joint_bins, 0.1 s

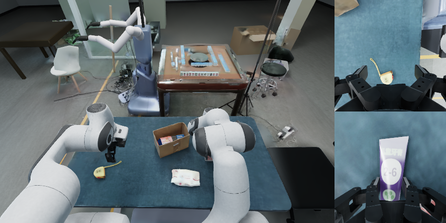R joints 11 36 -13 -113 11 148 -17, 607 -277 22, 0 -3 -100, -61 -79 2, 37. L joints 1 -41 -1 -153 1 112 46, 330 255 324, 0 3 -100, -100 2 0, 85. Camera -108 -36 1072, 70 3 -71, 2 -100 -3

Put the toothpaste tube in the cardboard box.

128 128 128 128 127 129 128 1 128 128 128 128 128 128 128 255
